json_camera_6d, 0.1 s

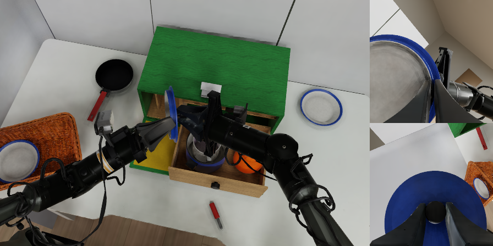R -1 -20 729, -82 -36 44, -1 78 62, 22. L -36 1 676, 86 -52 -1, 16 30 -94, 4. Camera 990, 0 -42 -91
{"right": {"position": [-0.001, -0.020, 0.729], "rotation": [0.569, -0.506, 0.649, -0.009, 0.785, 0.620], "gripper": 0.022}, "left": {"position": [-0.036, 0.001, 0.676], "rotation": [-0.492, -0.803, -0.338, 0.163, 0.296, -0.941], "gripper": 0.004}}

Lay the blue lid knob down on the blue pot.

{"right": {"position": [-0.001, -0.020, 0.728], "rotation": [0.569, -0.506, 0.649, -0.009, 0.785, 0.620], "gripper": 0.000}, "left": {"position": [-0.036, 0.001, 0.676], "rotation": [-0.493, -0.803, -0.335, 0.161, 0.294, -0.942], "gripper": 0.000}}
